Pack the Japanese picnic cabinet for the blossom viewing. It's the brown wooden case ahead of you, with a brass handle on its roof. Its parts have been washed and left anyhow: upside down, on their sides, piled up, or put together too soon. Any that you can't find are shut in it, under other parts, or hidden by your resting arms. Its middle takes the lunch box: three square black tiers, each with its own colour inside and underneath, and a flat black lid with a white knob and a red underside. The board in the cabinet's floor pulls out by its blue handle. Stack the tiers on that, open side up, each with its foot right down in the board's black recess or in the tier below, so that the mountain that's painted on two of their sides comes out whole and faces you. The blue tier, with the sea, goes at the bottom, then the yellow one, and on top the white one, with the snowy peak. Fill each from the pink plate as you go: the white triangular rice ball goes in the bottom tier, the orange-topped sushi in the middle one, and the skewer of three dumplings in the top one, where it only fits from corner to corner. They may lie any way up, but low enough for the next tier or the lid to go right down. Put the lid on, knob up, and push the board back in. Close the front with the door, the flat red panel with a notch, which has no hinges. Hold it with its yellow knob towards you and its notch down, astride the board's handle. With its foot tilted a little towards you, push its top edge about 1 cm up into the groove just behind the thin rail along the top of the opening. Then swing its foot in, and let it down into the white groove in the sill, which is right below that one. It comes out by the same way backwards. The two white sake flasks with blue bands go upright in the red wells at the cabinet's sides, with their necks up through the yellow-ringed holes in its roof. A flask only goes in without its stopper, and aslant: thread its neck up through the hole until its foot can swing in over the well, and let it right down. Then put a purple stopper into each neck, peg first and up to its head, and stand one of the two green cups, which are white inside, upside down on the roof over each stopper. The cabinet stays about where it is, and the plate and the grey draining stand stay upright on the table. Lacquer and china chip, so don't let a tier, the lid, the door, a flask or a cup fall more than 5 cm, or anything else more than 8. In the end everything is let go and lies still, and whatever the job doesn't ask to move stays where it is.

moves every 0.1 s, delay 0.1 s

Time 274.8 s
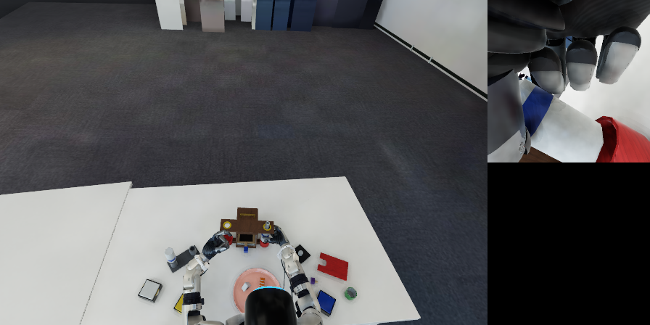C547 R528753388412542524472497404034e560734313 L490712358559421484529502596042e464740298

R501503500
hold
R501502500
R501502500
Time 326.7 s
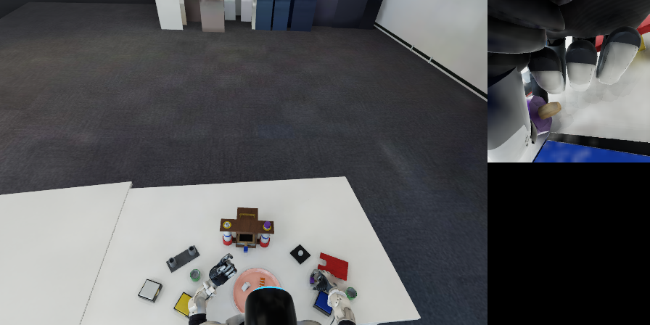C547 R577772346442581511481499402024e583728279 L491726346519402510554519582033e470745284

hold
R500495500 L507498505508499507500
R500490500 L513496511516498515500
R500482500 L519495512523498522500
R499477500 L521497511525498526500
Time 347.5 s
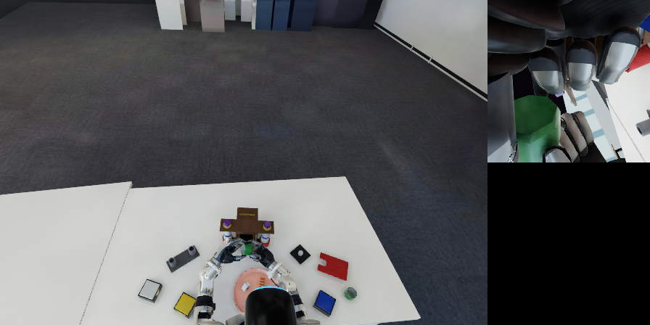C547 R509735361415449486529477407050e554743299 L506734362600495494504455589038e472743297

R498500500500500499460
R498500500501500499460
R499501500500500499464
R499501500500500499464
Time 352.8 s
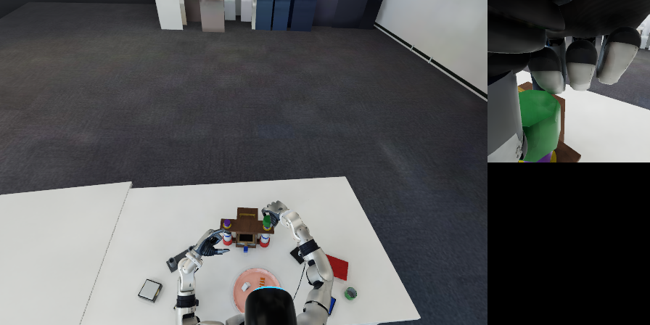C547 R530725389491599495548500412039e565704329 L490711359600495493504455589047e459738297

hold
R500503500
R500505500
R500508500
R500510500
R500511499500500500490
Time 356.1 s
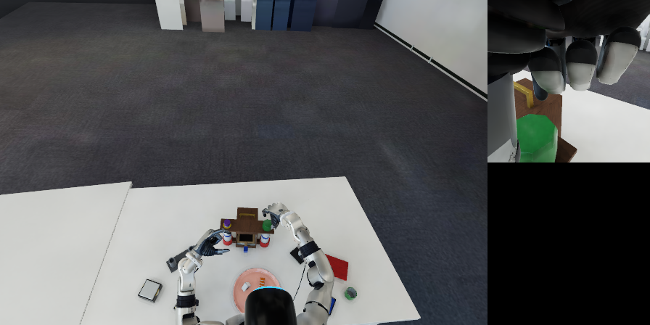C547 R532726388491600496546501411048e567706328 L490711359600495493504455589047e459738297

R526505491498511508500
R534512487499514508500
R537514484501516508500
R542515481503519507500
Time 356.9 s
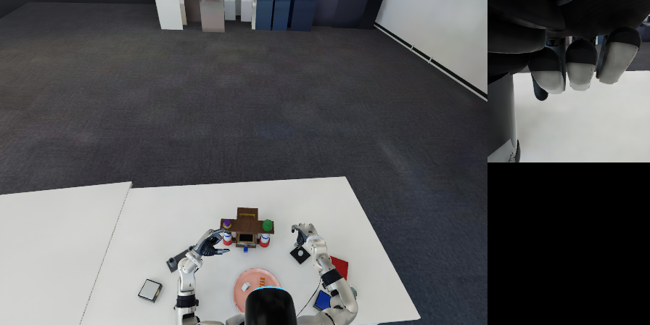C547 R560741376478598501507503400048e584716308 L490711359600495493504455589047e459738297

R548513476506522503500
R548513474505522503500
R549514472504522503500
R549511470503522503500
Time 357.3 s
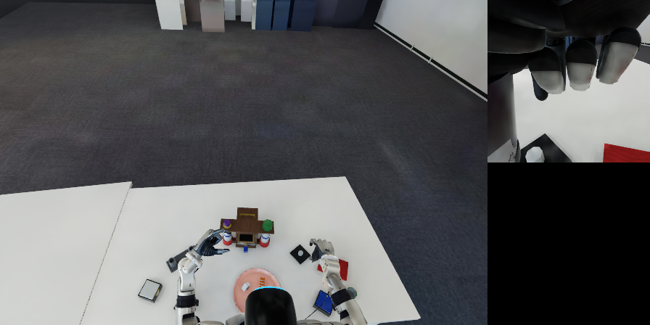C547 R577750365477597509481505402048e588719294 L490711359600495493504455589047e459738297

R549509467502523504500
R549505464502523504500
R548503463501523504500
R546502460501522503500
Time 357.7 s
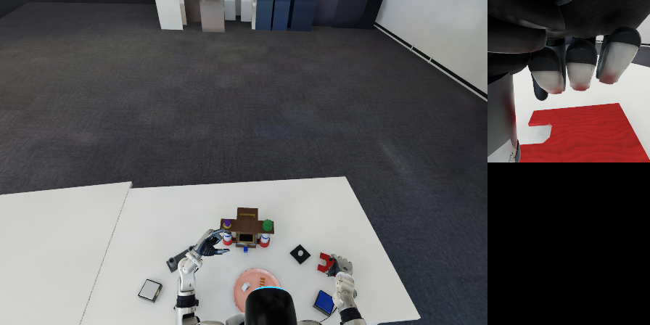C547 R594755352476596515454503411048e589719281 L490711359600495493504455589047e459738297

R545502458501522503500
R542501460501521502500
R537501464501519501500
R527504472500514500500
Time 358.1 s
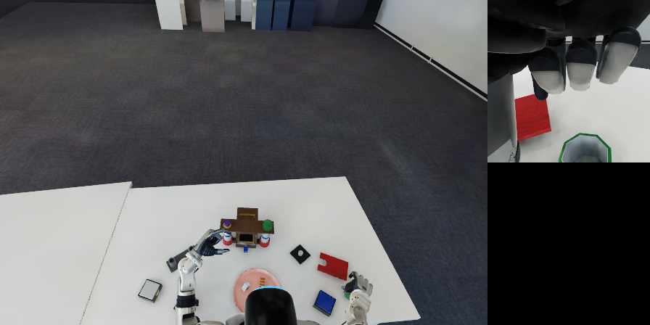C547 R609758338477595521432500426048e587719271 L490711359600495493504455589047e459738297

R520507478500510500500
R511508488500506500500
R506509492499504500500
R503506495
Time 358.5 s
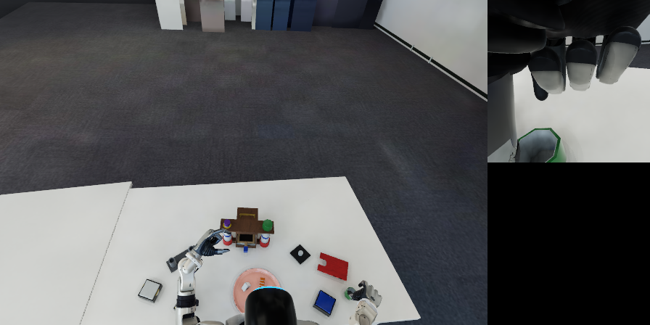C547 R614760333479594525424500434048e586719268 L490711359600495493504455589047e459738297

R502504495
R502502495
R502501495
R502501495
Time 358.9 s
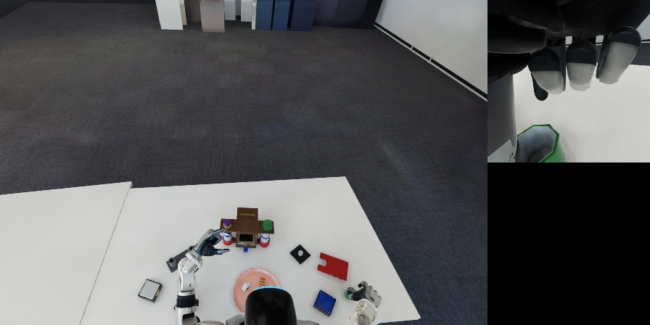C547 R614761332478594525424500435048e586720268 L490711359600495493504455589047e459738297

R502501495
R502500497
R501499499
R501499500
hold
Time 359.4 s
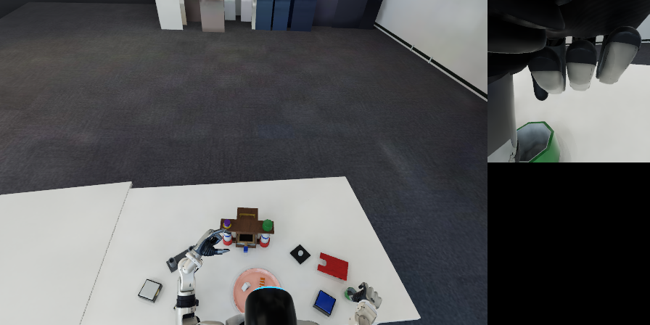C547 R615761331479595524423499436048e586720268 L490711359600495493504455589047e459738297

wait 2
R499508502
R497517504500499499500
R496522505
R496522503
R497517502
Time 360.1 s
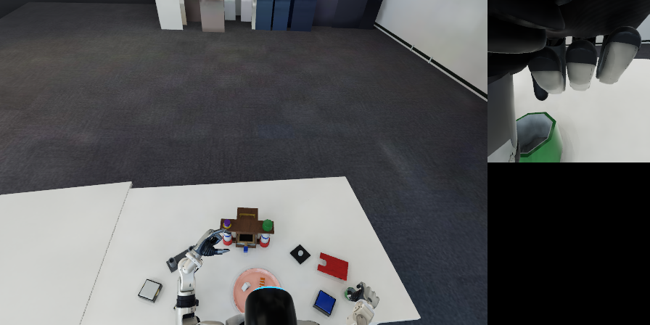C547 R614766333479595525424500435048e585722270 L490711359600495493504455589047e459738297

R497514502
R497509501
R497506501
R498504500500499500460
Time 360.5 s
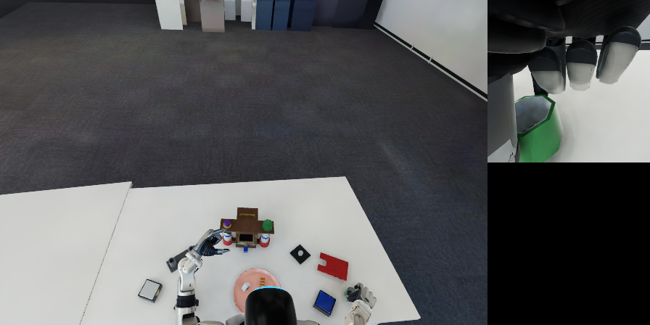C547 R614769334480595524424500435048e584724271 L490711359600495493504455589047e459738297

R498503501500499500460
R498503501500499500465
R498503500500500500465
R498503499500500500465
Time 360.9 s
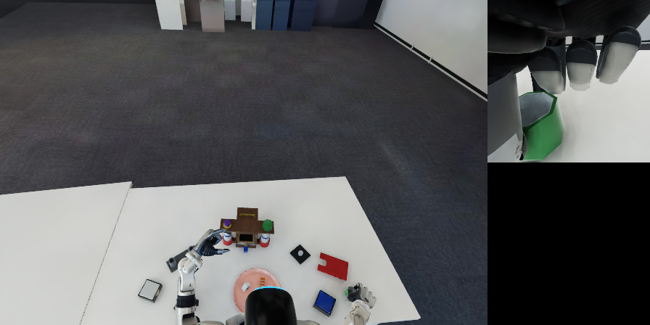C547 R614770334480595525424501435039e584724271 L490711359600495493504455589047e459738297

R498501499
R498499499
R498499499
hold
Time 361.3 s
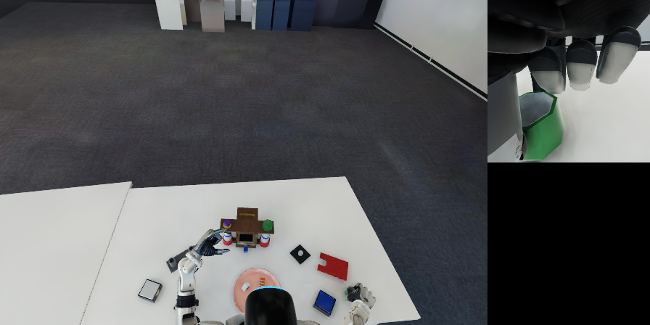C547 R613770334480595525424501435039e584724271 L490711359600495493504455589047e459738297

hold
hold
R500495500 L515505508500502497505
R501491500 L530509516499505495505
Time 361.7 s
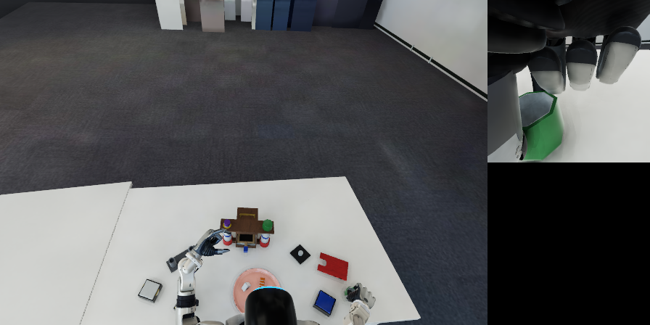C547 R613770334480595524424501435039e584724271 L490711359600494493503455589048e460738298

R501482501 L545513522498505493500
R501475502 L552515523497504493500
R494475505502499504490 L551512515497503496500
R487478509504499509490 L547507507
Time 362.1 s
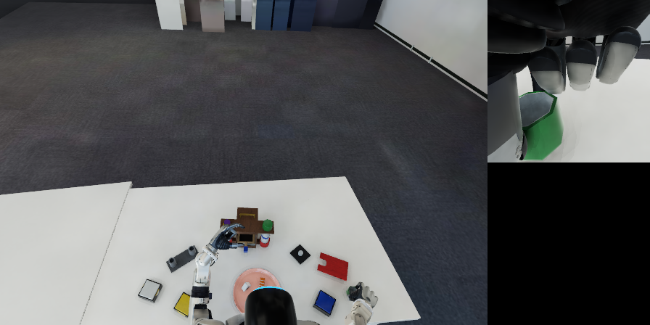C547 R613764333480595524424500435039e585722270 L505714367598484489503456590049e469740304

R474485514506498516490 L536502500
R465490518508497521490 L527499498
R455493522510495526490 L516497498
R450494523510494529490 L509497498
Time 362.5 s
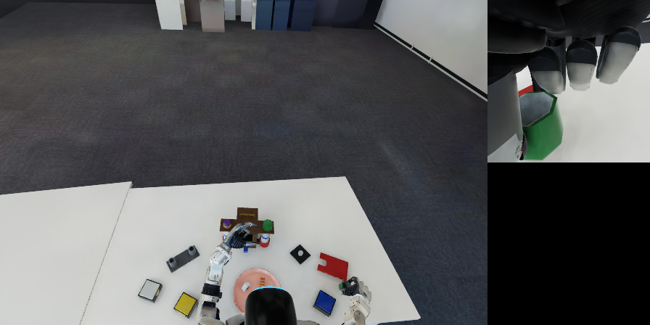C547 R603760338461587529427489433039e585723270 L516715368598484489504458591049e474740306

R446492523511492531490 L505498498
R444490523511491532490 L505498498
R441486523511490534490 L504498499
R439481523512488535490 L504498499
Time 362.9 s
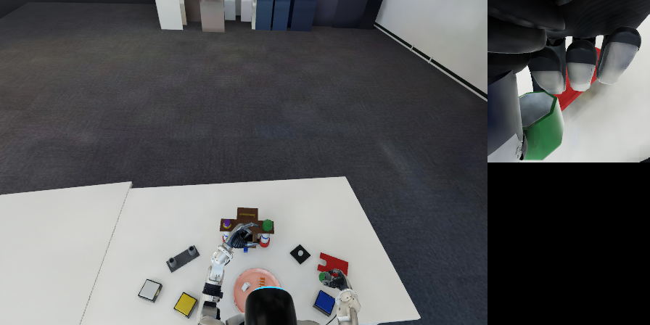C547 R585757345430563533440472425039e581728273 L516715368598484488504458590049e474740306

R440476521512487536490 L503498499
R442473520512487537490 L502499499
R446470519512487537490
R449469518511487537490
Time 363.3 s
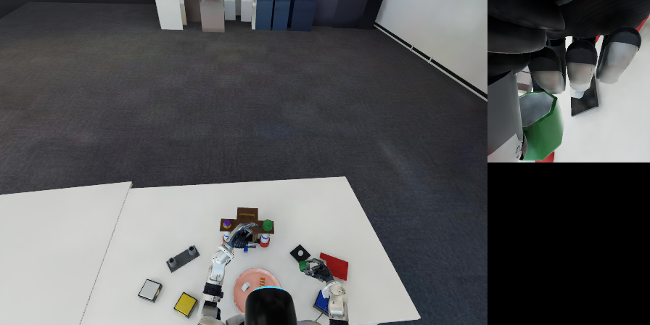C547 R565749353407522528465462414039e576735279 L517715367598485488505457590049e475740306

R453466517510487537490
R455465517509487538490
R458463515508486538490
R459462514507486538490
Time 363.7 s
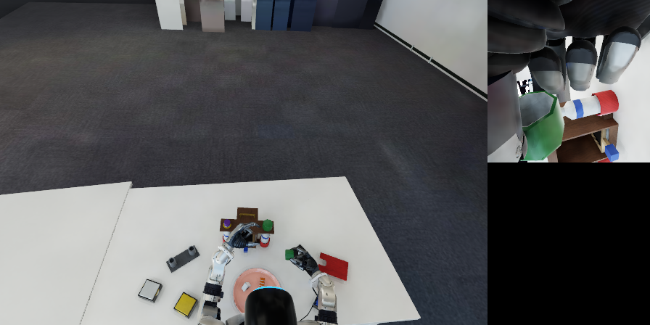C547 R549738359404476516494463407039e569740287 L517715367598485488505457590049e475740306

R460460512506484538490
R460459511505483538490
R464461509504482534490
R467463506503483530490
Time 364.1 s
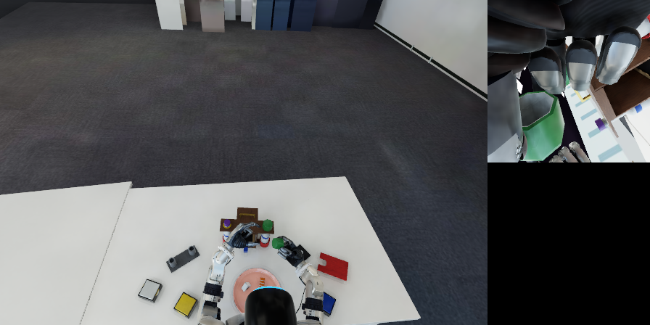C547 R537725364423436500523472407039e560742296 L517715367598485488505457590049e475740306

R474471503503486522490
R479477501502488516490
R486485499502492509490
R489490498502494505490
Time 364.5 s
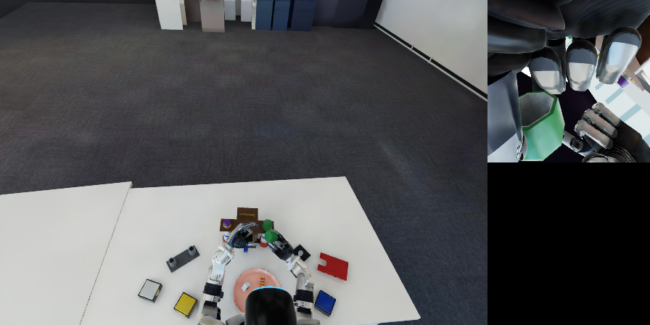C547 R530717366441420491540480411039e555742302 L517715367598485487505457590049e475740306

R491492497502496503490
R492492498502496502490
R492492498503496502490
R492492498503497502490
R494494498502498502490
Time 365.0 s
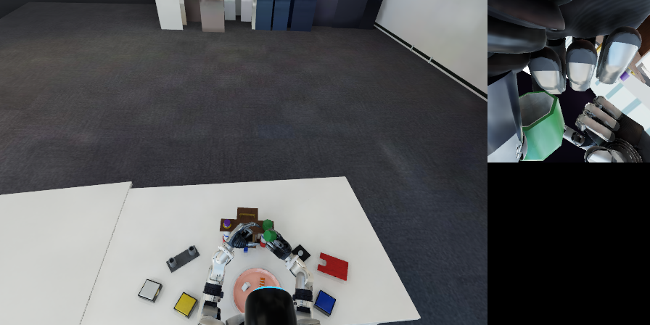C547 R529716366443419490543481411039e554742302 L517715367598485487505457590049e475740306

R496496499
R498497499
hold
hold
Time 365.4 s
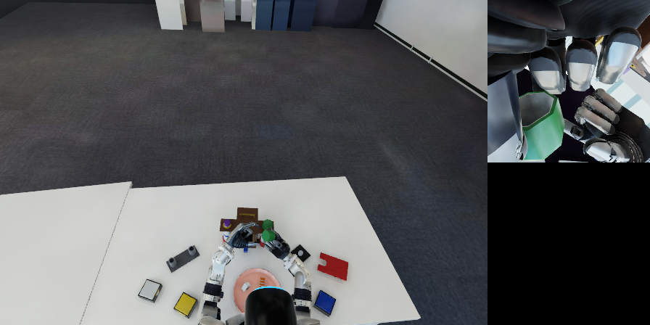C547 R528715365444418488544483412039e554742303 L517715367598485487505457590050e475740306

hold
hold
L509499498500500499500
L518498497
L520498496500500499500
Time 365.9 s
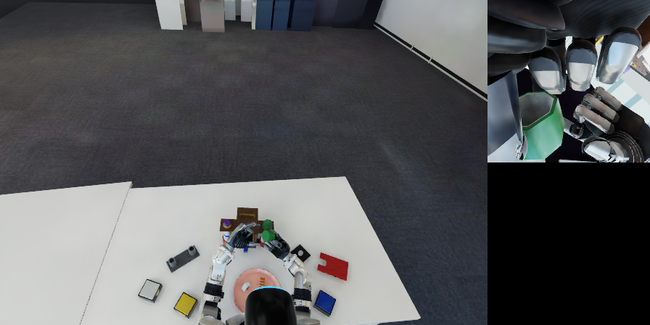C547 R528715365444418488544483412039e554742303 L519714367598484487505457590050e476740306

L518499497500500499500
L514499497
L512499498
L507500499
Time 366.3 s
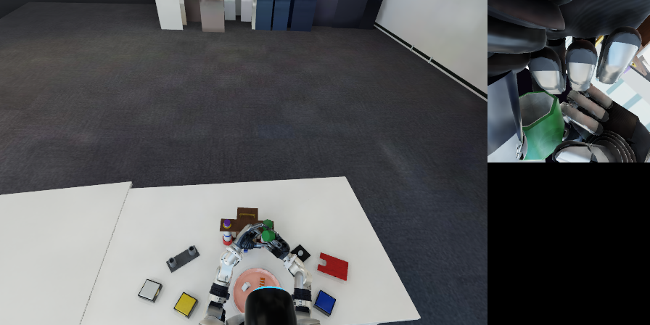C547 R528715365444418488544483412039e554742303 L525714366598483487504457590050e479741306

L504500499
L502500499500500500460
L501500500500500500460
L501501500500500500466
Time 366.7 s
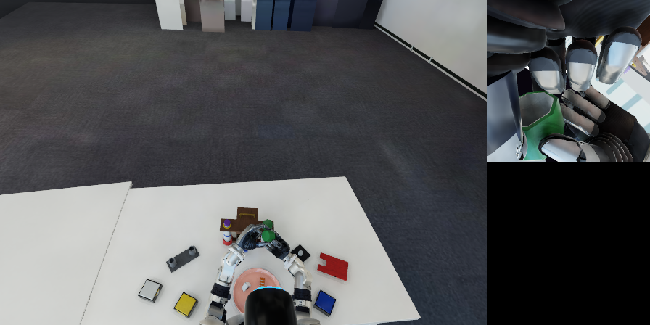C547 R528715365444418488544483412039e554742303 L526713366598483487504457590038e480741306

L501500500500500499466
L501501500500500500466
hold
hold
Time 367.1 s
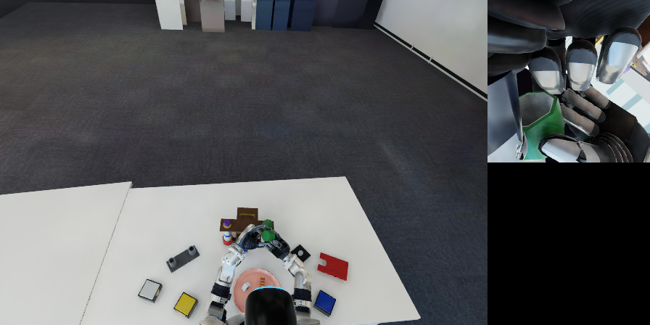C547 R528715365444418488544483412039e554742303 L526714366598483487504456590038e480741306

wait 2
R500500500500500500517
R500500500500500500517
R505502504500500500513
R510504508
R518508514
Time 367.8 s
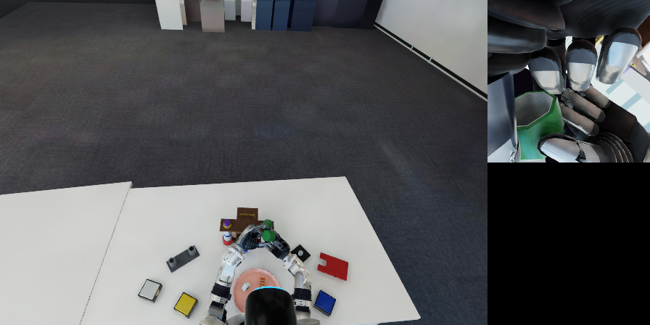C547 R528715366445418487545483412048e554741303 L527714366598483487504456590038e480741307

R524510517
R525512517 L489506515497499508490
R524512515 L479512530493497516490
R523513510500501498500 L463515540491494521490
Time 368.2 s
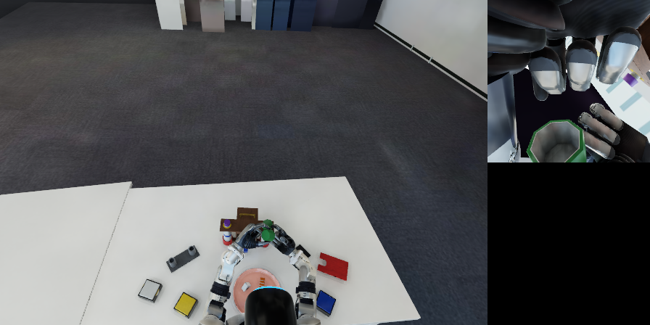C547 R535718371445417487546484412048e558738308 L525715368599489487507458590038e478739308

R523514505500501497500 L453516540491492520490
R521515500 L445514536491492522490
R519515498501500499500 L442512532490493523490
R515513499501501500500 L449507527488494527490
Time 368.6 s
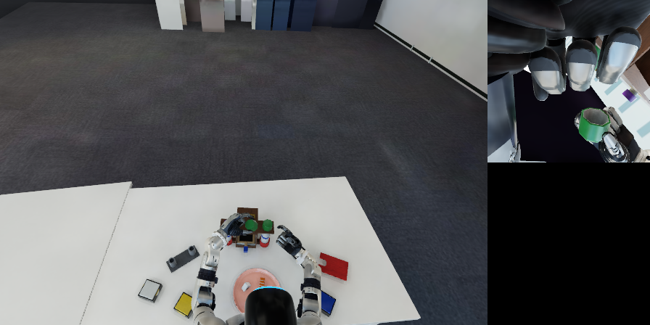C547 R542723372444418487546483413048e561735311 L509720381599515494510471595038e469731316

R513511501 L457505523486495529490
R508506501 L463505519485493529490
R506502501 L463508517485491527490
R504500501 L471511511489491519490
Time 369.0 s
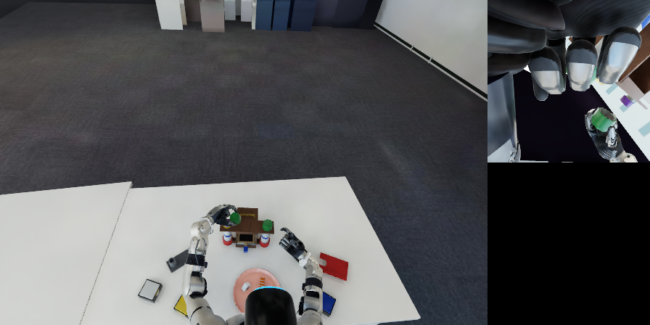C547 R545726372445417487546483413048e562734312 L494721388588548495511490599038e463718323

R503499501 L479514507493493512490
R503499501 L489511503497496506490
R503498501 L492507503499497503490
R502499501 L495501502
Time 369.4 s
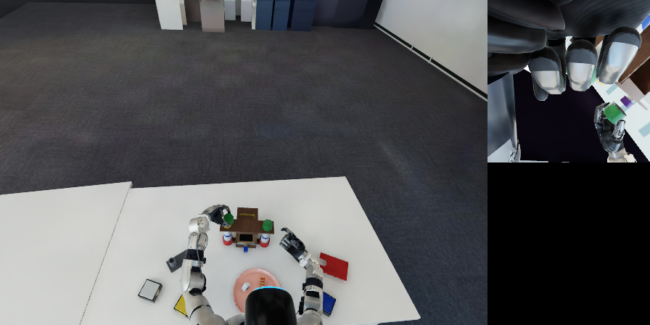C547 R546726372445417487545483412048e562734312 L488726390580559495506501600038e462714325

L496499502
L497497502
L497496502
L497496502
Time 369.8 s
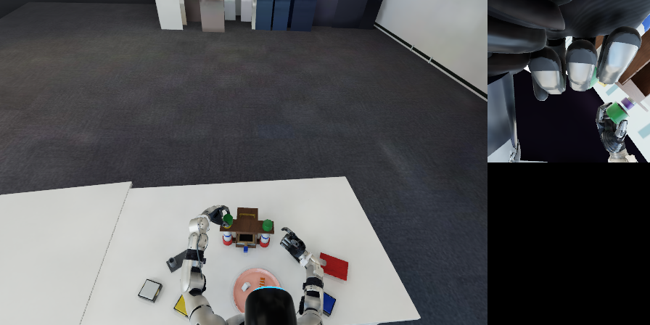C547 R546726372444418487545483412048e563734312 L488727390580560495505501600038e462715325

L497496502
L497496502
L498496501
L499497501
L499498500
hold
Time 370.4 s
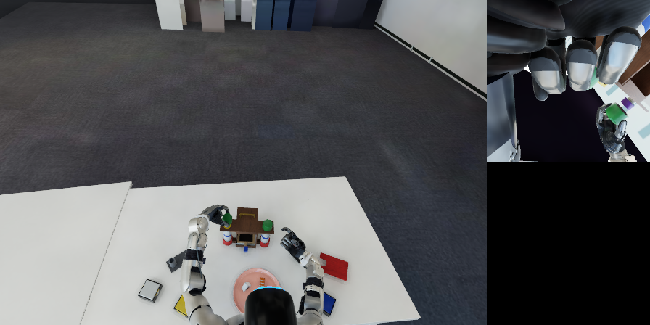C547 R546726372444418487545483412048e563734312 L487727391580560496504501600038e462715325

hold
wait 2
L500503500
L500506501
L499508501499501499490
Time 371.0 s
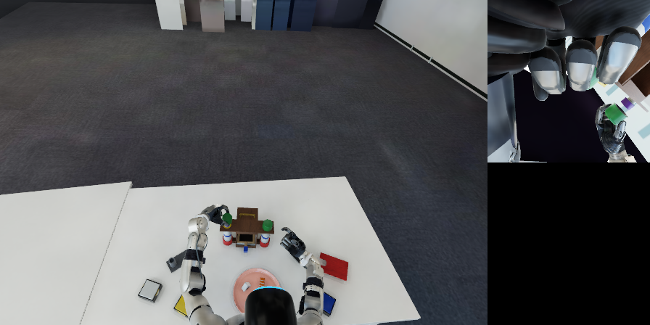C547 R546726372444418487545483412048e563734312 L487726391580560497504500600038e462714325

L500511500
L500511500
L501509500
L501510500
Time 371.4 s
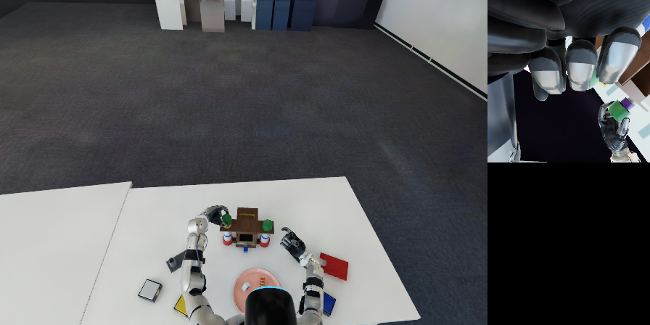C547 R546726372444418487545483412048e563734312 L487729391580560496505500600038e462715325

L501511500
L501511500
L501511499
L501511499
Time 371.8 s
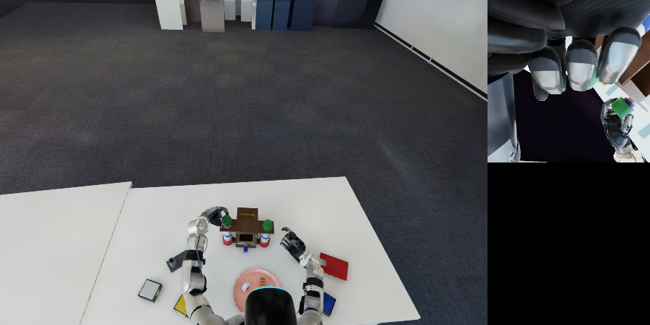C547 R546726372444418487545483412048e563734312 L487731391580559496505500600038e463716324

L501511499
L501509499
L501508499
L501506499
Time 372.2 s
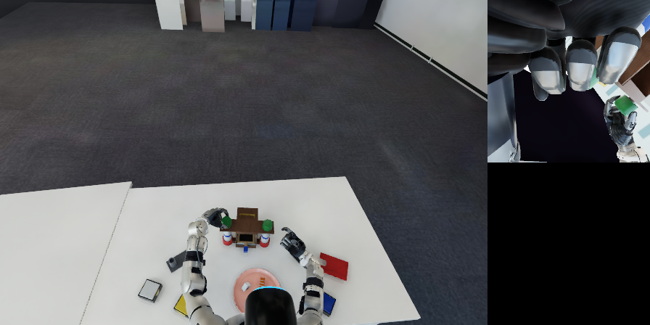C547 R546726372444418487545483412048e563734312 L486734391581559496505500600038e463716324

L501505499
L501504499
L501504499
L501503499
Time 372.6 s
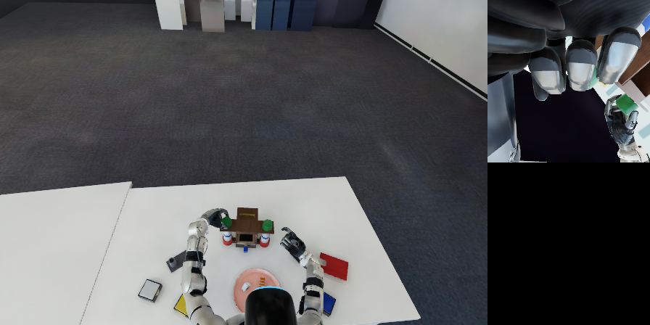C547 R546726372444418487545483412048e563734312 L487734391580559496505500600038e463717324

L501502499
hold
hold
L500500500499500500517
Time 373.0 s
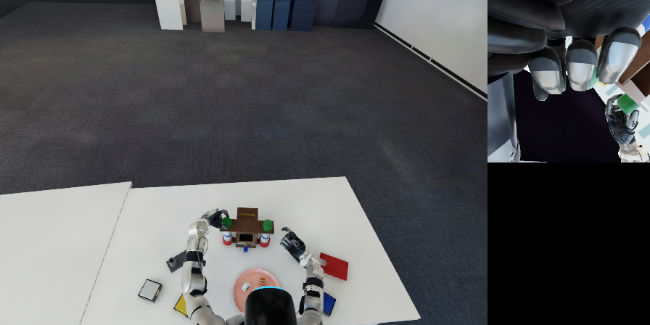C547 R546726372444418487545483412048e563734312 L487735391580559496505500600038e463717324

L500500500500500500517
L494499501500500500513
L489496502
L480493502
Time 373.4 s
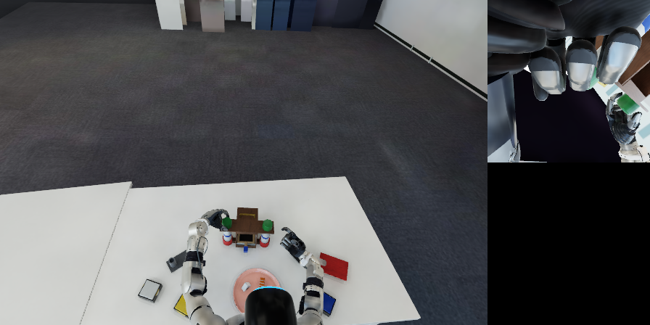C547 R546726372444418487545483412048e563734312 L486735391580560495505501600046e463716324

L475490503
L478488501504503503500
L483489499508506506500
L490488497513510512496
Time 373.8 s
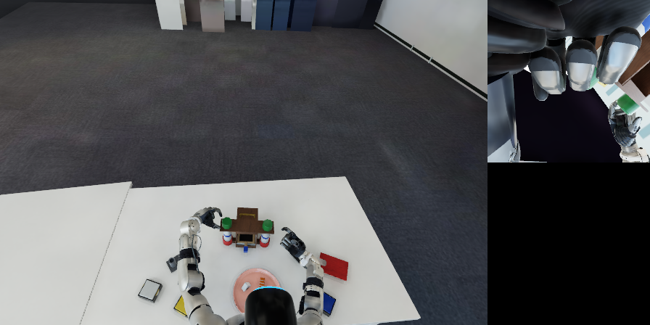C547 R546726372444418487545483412048e563734312 L478733391578562495506499600046e461712325

L495487496517513516500
L502487494519515517493
L505490493518515517494
L508491492517516517491
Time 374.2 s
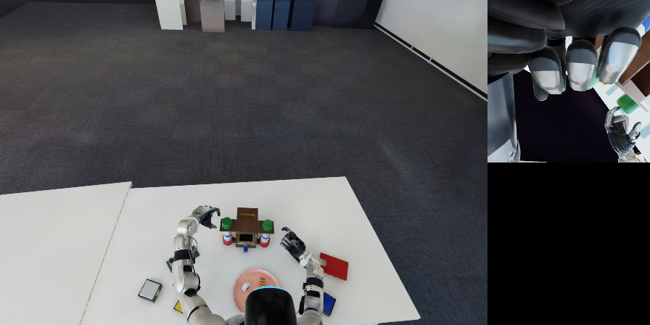C547 R546726372444418487545483412048e563734312 L477729390565576497523484596043e458711323

L509491492517516516493
L511494491517516516500
L512495491518516516500
L514495490518517516500
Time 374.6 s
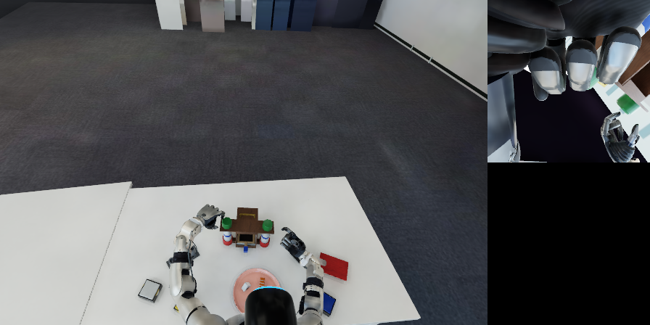C547 R546726372444418487545483412048e563734312 L480727387548588502545473585034e455712321

L516496489518518516500
L517501489517519515500
L518505488516519515500
L518512487515520515500
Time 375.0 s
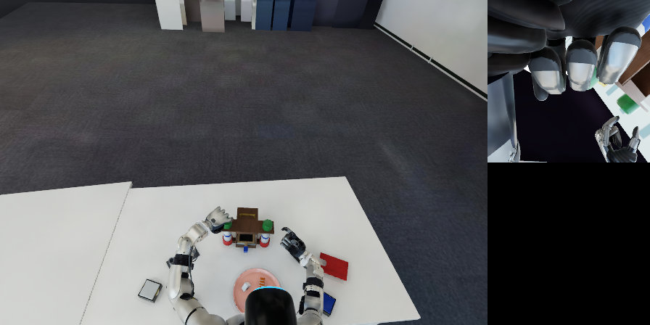C547 R546726372444418487545483412048e563734312 L487727383531594512569469566034e454713319

L519516486514520515500
L520523486512521516500
L521528485511521516500
L522536484509521516500
